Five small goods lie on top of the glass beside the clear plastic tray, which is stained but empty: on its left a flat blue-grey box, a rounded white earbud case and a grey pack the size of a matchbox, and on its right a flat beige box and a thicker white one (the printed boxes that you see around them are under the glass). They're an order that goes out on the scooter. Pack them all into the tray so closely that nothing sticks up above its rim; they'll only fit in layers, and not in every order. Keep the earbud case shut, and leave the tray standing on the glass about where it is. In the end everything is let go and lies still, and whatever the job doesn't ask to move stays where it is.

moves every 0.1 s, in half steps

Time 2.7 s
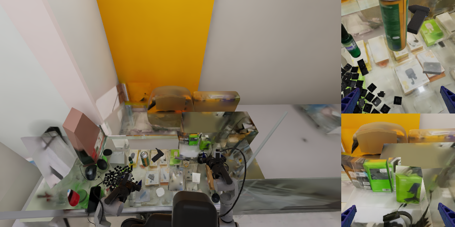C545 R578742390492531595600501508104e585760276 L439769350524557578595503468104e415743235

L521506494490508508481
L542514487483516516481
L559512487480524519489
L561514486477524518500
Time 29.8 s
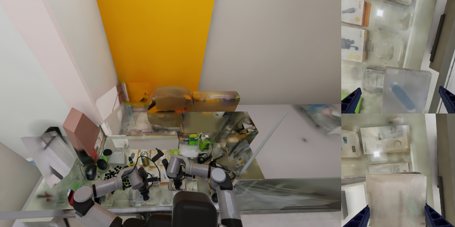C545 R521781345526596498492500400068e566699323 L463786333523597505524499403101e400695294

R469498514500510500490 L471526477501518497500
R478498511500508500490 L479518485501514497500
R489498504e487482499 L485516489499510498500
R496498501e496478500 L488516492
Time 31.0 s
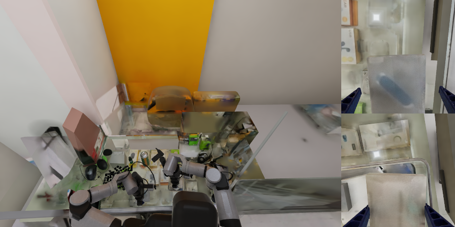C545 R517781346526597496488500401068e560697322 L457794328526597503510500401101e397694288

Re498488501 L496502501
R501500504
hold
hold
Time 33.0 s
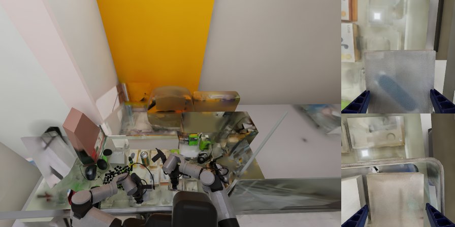C545 R517792347525596488492489401073e554704321 L454800329526597503512500401075e397697289

L501502497500500500489
R500480500 L501482497
R500460500 L501462497
R522434500504490509500 L501438504500484500490
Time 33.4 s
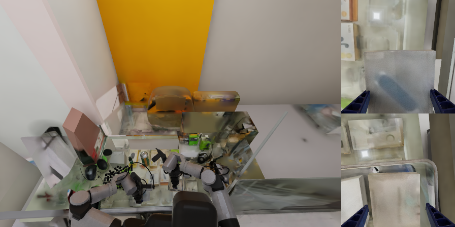C545 R518787346524596488493489401073e559701321 L454795328525597504515500401075e397694287

R547422494506480519500 L502424506500468500490
R572426491506474526500 L519426510502464499490
R582436484507470527500 L534434515502464499490
R577450482505476524500 L543460517502472499490
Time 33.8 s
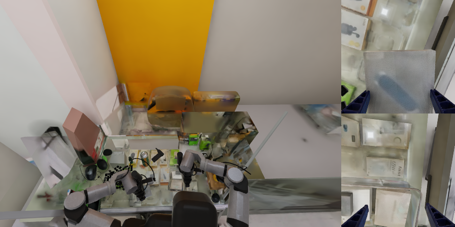C545 R534772345509600496511495401073e587691320 L458782330523597511542500409075e397688286

R560460483504480520500 L546484518502478499490
R555464487505482517500 L549494515500480500490
R536476492504488509500 L532494511500488500490e510532526
R536476492502488510500 L535496512500488500490e513534527
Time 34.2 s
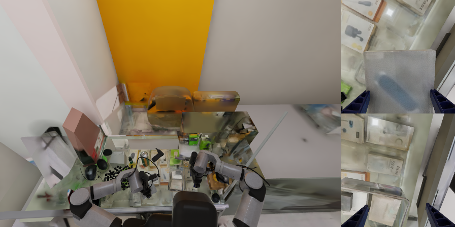C545 R544766343498600499524499403073e605688313 L466781333521597514554500416075e399694293

R548466490502484516500 L540500514500478500490
R560462493505486517500 L549498519502478499490
R535476495503490512500e546504464 L530500512500488500490
R533478496502494506500e534504471 L540500514500482500490
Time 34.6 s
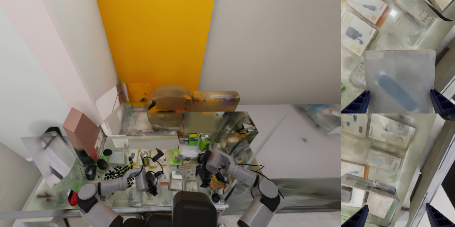C545 R553760342489599500532504405073e616686304 L474781336519597517566500425075e404700300

R542472492502494506500 L556500523500468500490
R533478496 L545498516500480500490
R512492497 L542500518500480500490
L556502523500468500490
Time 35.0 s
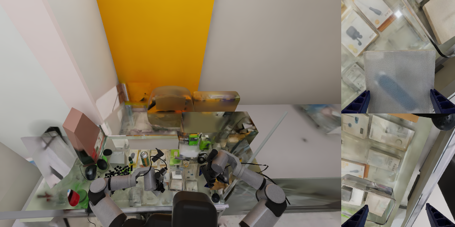C545 R558756341487599501534506406073e620685300 L484781340515597521580500441075e413707309

L545500515500480500490
L543500517500480500490e549530530
L555502523500468500490e567536538
L545498516500478500490
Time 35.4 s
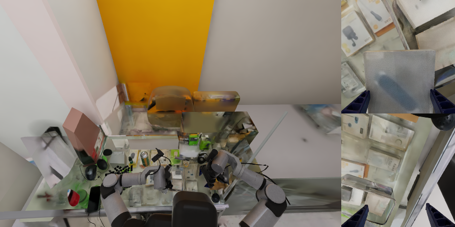C545 R558756341487599501534505406073e620685300 L494782344511597523590500457075e425713317

L542498518500478500490
L556500523500470500490
L543500515500480500490
L534500515501482502490
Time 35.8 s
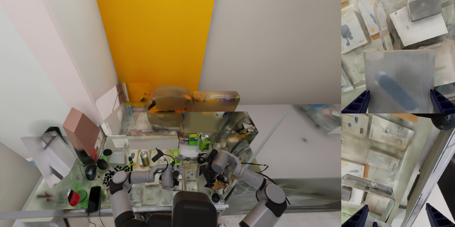C545 R558756341487599501534505406073e620685300 L503782347507597525596500473075e436715322

L536502516501478502490
L542500513500480500490e549484521
L526500511498486501490e535478516
L522498511500490500490
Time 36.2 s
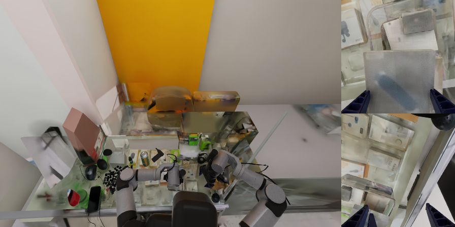C545 R558756341487599501534505406073e620685300 L510782350504597526599500486075e444714325

L520500507500490500490
L517500506501492502490
L514498507501492502490
L510498504500494500490e514478507
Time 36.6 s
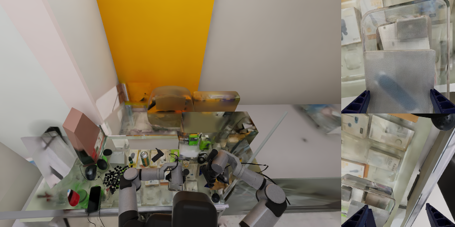C545 R558756341487599501534505406073e620685300 L513782351502597526600500492075e449713326

L510498504500494500490e511476506
L507498506
L510500503500496500490
L510500503498494501490
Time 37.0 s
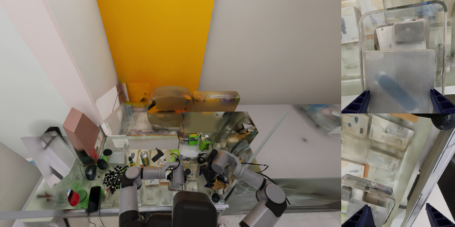C545 R558756341487599501534505406073e620685300 L515782352501597526600500496075e451711327

L507498501
Le501488504
Le499490503
hold
